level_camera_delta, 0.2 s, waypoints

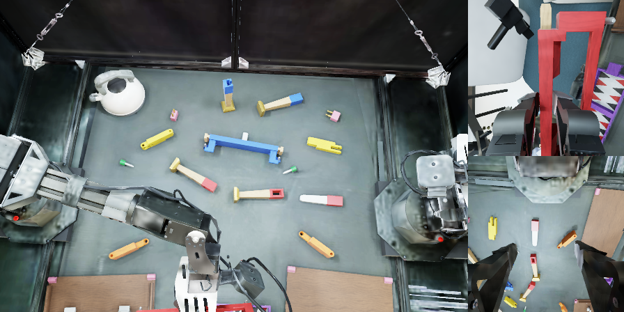R 382 643 164, -15 99 4, -3 3 -100, 64. L -71 700 -73, -9 69 -71, -17 70 70, 14. Camera 924, 1 94 35, 100 -1 0

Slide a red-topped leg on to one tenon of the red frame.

R500500500500501501500 L501493499499500499486
